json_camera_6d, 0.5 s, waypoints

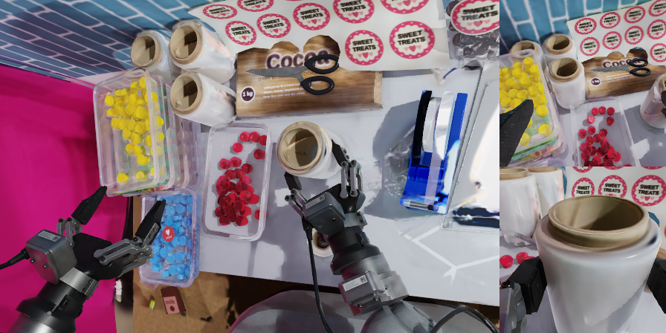R 89 -28 643, -29 -84 46, 80 -48 -36, 72. L -155 35 567, 40 -75 52, 87 14 -47, 100. Camera 701, -45 -8 -89
{"right": {"position": [0.089, -0.028, 0.643], "rotation": [-0.525, -0.267, -0.808, 0.801, -0.475, -0.364], "gripper": 0.072}, "left": {"position": [-0.155, 0.035, 0.567], "rotation": [-0.283, -0.645, -0.710, 0.871, 0.137, -0.472], "gripper": 0.100}}

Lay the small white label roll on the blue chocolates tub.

{"right": {"position": [0.089, -0.027, 0.645], "rotation": [-0.525, -0.268, -0.808, 0.801, -0.476, -0.362], "gripper": 0.100}, "left": {"position": [-0.155, 0.035, 0.567], "rotation": [-0.283, -0.645, -0.710, 0.871, 0.137, -0.472], "gripper": 0.100}}
